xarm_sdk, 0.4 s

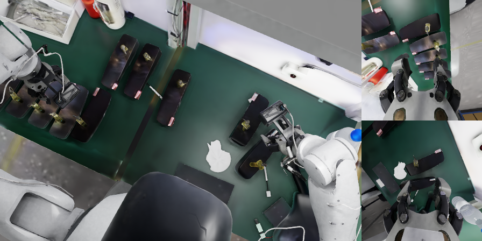R 421 -182 189, 23 45 -86, 85 -53 -5, 58. L 271 431 214, -9 -22 -97, -95 30 2, 57. Camera 187 2 1227, 15 7 -99, 41 -91 0
right.set_servo_cartesian([421.3, -182.1, 189.3, -176.7, -30.6, 56.3])
right.set_gripper_position(413)
left.set_servo_cartesian([270.9, 430.9, 214.2, 178.7, -14.0, -107.4])
left.set_gripper_position(405)

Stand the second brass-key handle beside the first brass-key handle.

right.set_servo_cartesian([416.0, -157.0, 177.2, -177.0, -23.8, 63.1])
left.set_servo_cartesian([290.5, 464.2, 223.2, 179.7, -14.1, -107.5])
left.set_gripper_position(413)
